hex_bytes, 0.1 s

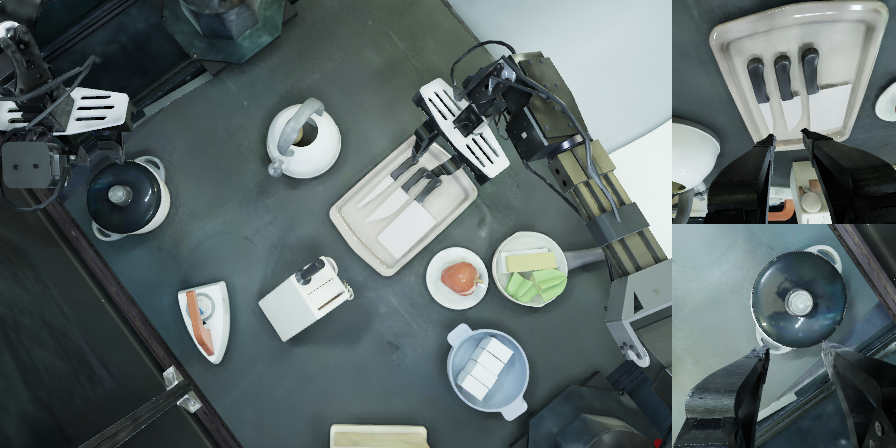R -316 610 169, 1 94 -33, -100 0 -4, 39. L 134 677 180, -29 93 -22, 60 -1 -80, 19. Camera 766, 0 99 13, 100 0 0

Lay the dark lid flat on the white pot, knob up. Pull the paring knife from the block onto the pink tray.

done
